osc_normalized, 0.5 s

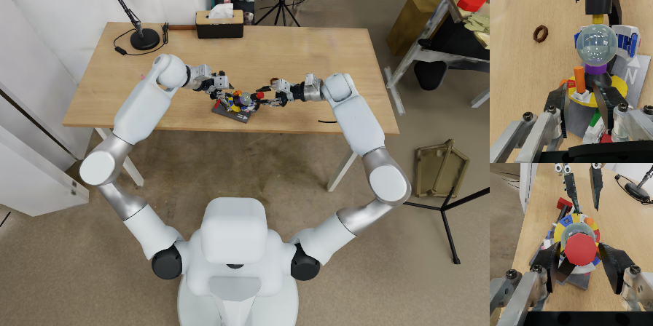R 571 -74 120, 26 87 -42, 93 -11 36, 42. L 601 24 110, 39 -61 -69, -88 -2 -48, 25. Camera -131 -18 877, 48 -1 -88, 0 -100 1

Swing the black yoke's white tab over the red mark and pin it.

[0.004, 0.024, -0.014, 0.004, -0.011, 0.006, 0.14, 0.025, -0.048, -0.048, -0.012, -0.030, 0.038, 0.51]
